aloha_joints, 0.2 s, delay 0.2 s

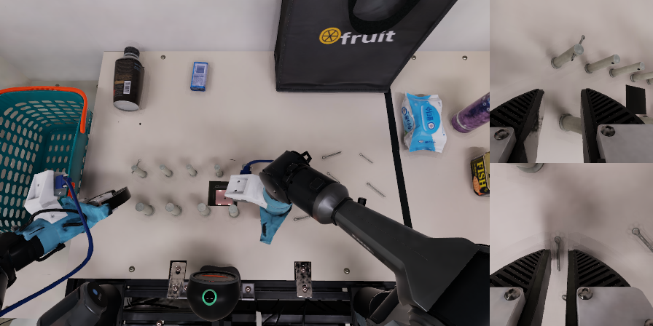R joints 42 99 -58 5 57 -33, 192 -79 21, -11 1 -99, 96 -27 -10, 15. L joints 38 61 -17 -58 53 65, 220 256 75, 58 -40 -71, 4 -86 51, 32. Camera 107 -24 691, 29 1 -96, 1 -100 -1
[0.660, 1.062, -0.303, -1.009, 0.921, 1.140, 0.34, 0.735, 1.734, -1.010, 0.090, 1.000, -0.576, 0.16]

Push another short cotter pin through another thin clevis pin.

[0.660, 1.062, -0.303, -1.009, 0.921, 1.140, 0.35, 0.742, 1.753, -1.011, 0.103, 0.966, -0.571, 0.17]
